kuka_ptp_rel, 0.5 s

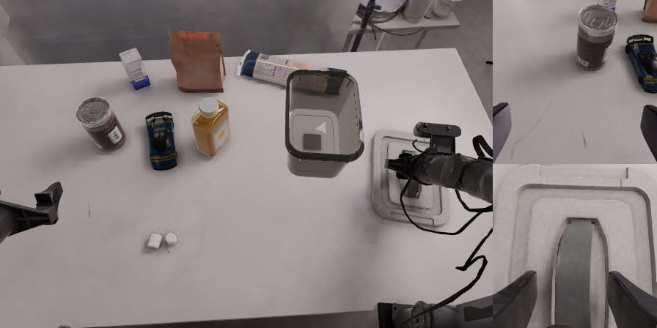R joints -1 96 -36 5 6 -8, 329 -399 47, 49 -12 -86, -24 -97 0, 54. L joints 44 54 -29 -62 46 83, 262 365 202, 82 -5 -57, -6 -100 0, 98. Camera -1 9 739, 47 -4 -88, -8 -100 0

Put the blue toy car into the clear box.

R: PTP_REL {A1 7.88, A2 -15.87, A3 -1.48, A4 -9.48, A5 20.75, A6 13.26}
R: GRIP(54.6)
L: GRIP(99.0)
